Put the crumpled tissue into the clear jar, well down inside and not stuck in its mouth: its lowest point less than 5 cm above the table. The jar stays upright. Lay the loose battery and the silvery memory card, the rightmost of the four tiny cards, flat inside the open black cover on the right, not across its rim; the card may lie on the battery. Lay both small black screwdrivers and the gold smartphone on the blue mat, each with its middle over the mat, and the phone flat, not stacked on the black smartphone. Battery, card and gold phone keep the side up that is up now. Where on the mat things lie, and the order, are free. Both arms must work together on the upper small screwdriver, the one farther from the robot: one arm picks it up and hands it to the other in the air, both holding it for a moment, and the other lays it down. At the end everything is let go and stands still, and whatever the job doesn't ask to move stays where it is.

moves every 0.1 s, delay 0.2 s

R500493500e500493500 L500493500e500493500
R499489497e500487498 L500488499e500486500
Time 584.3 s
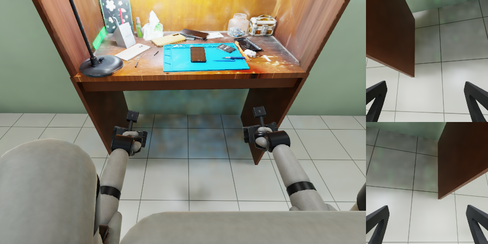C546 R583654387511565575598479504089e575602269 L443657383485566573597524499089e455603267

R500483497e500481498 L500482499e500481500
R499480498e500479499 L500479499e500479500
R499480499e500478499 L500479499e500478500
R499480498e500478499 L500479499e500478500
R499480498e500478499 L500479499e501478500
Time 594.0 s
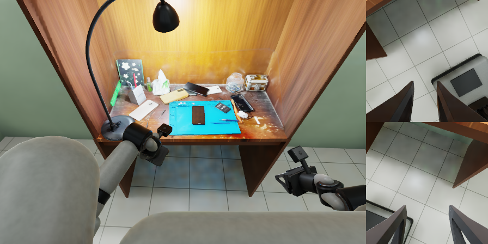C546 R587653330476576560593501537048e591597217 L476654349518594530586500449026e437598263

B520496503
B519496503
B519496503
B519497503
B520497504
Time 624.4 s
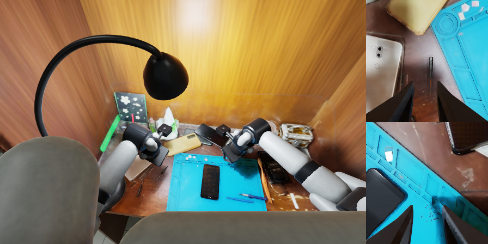C546 R544662354481595523580501561030e590590276 L482653345518594531587500450026e444597259

R467513512503492502493
R485516506501496501500
R496510503
R500504501
R499498502
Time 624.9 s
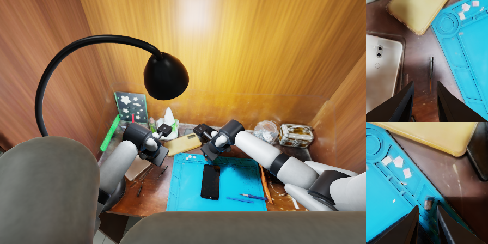C546 R529668358475594524572501570020e581589283 L482653345518594531587500450026e444597259

R498497502
R498497502
R499497502
R499497502
R500498502
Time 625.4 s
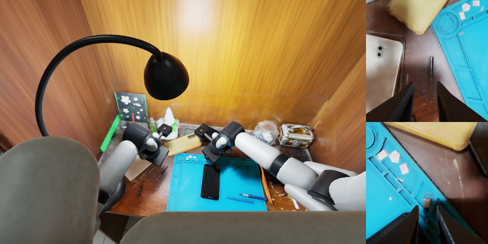C546 R530669358476594523572501570020e581588283 L482653345518594531587500450026e444597259

hold
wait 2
R498505500500503500500
R497511499500507500500
R497511500500506500500
R500513496
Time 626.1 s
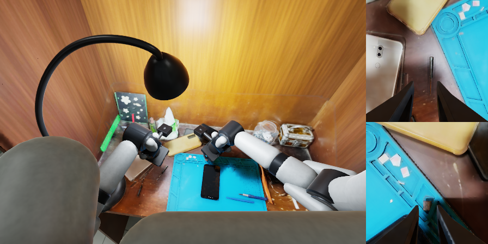C546 R529668359476594525573501568020e580589283 L482653345518594531587500450026e444597259

R502508498
R501504499
hold
hold
R501502499
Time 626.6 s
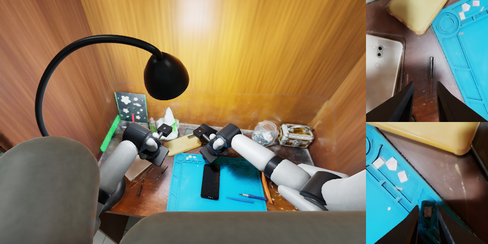C546 R528671359476594525574501567020e578590283 L482653345518594531587500450026e444597259

R501502499
hold
hold
hold
hold
hold
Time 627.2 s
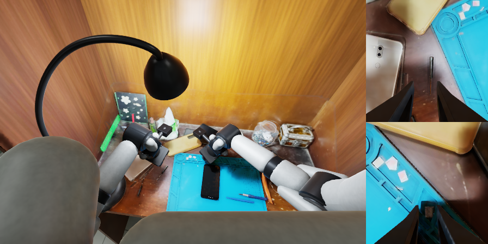C546 R528672358476594525575501567020e577590283 L482653345518594531587500450026e444597259

hold
R502503500
R502506500
R502507499
R499504498
R498500499500499501495
R498499500500499501495
R499499499500499500495
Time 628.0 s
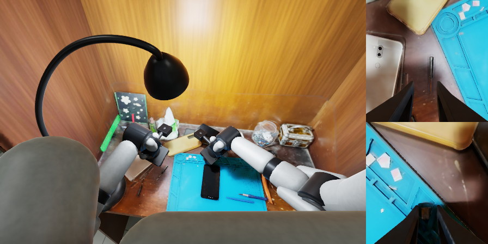C546 R530674359477594526575500566019e577591282 L482653345518594531587500450026e444597259

R500499499500500500495
R500499499500500500495
R500501498499500500495
R499500499499500500495
R500499500500500500495
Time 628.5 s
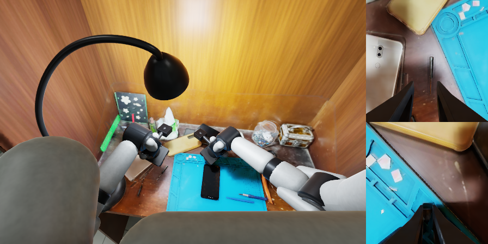C546 R529674359477594526575500566010e577591282 L482653345518594531587500450026e444597259

R500499500500500500495
R500499500500500500495
R500500500500500500509
hold
hold
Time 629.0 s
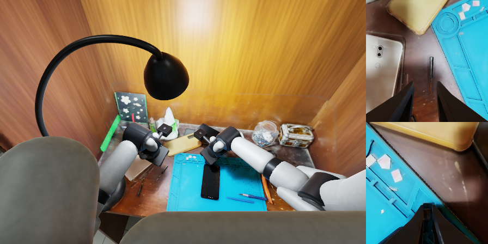C546 R529674359477594526575500566009e577591282 L482653345518594531587500450026e444597259

hold
R500488500
R500478500
R522474502500502501500
R549479504500506499500
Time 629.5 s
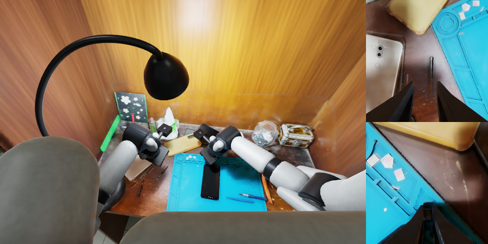C546 R529672358476594525575501566009e578590282 L482653345518594531587500450026e444597259

R573489504500509498500
R576496503500509498500
R572500501499508499500
R570501499499508500500
R570498501500508501500
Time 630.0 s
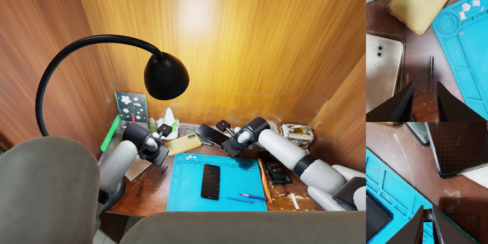C546 R554664361481594529582499558009e592587278 L482653345518594531587500450026e444597259

R572498502499508500500
R568501502499508500500
R565502501499508500500
R544506502500505501500
R526512501500503500500
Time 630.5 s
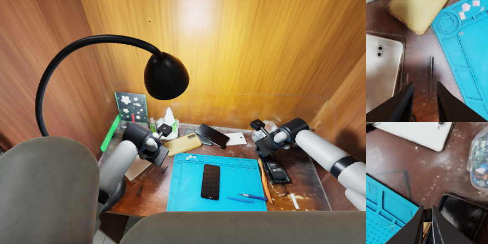C546 R588665363484594531589500546009e603582273 L482653345518594531587500450026e444597259

R509507502
R498500503
R496496504
R496496504
R497496504
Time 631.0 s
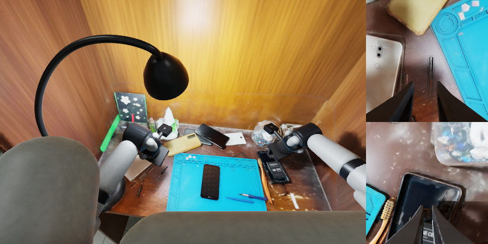C546 R600669361487595530591500541009e604581273 L482653345518594531587500450026e444597259

R497496504
R497497503
R498498502
hold
hold
hold
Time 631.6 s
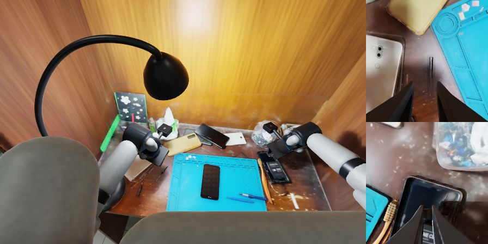C546 R599669362486594530591500541009e604581274 L482653345518594531587500450026e444597259

hold
R499506501
R497512502
R497514500
R498513498
R500507499499500501514
R500503499499500501509
